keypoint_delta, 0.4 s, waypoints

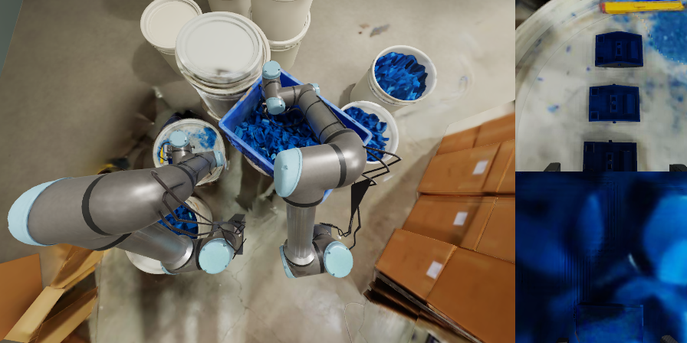R 54 832 486, 1 100 0, -35 0 -94, 64. L -449 884 216, -34 94 -2, -6 0 100, 79. Camera 1308, -1 99 13, 100 1 0

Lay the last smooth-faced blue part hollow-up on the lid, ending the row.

R500511500502500504498500496 L500500500500500504500500496
